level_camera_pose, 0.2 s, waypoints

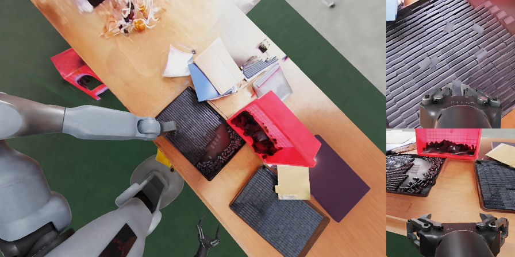R 123 724 -473, 44 59 67, 83 1 -56, 103. L -84 772 69, 34 94 8, 19 1 -98, 19. Camera 829, 1 100 10, 100 -1 0
R531681132544559567583501444103 L479693267534594508519501402019

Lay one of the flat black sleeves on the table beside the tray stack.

L480692265534594507519501402013
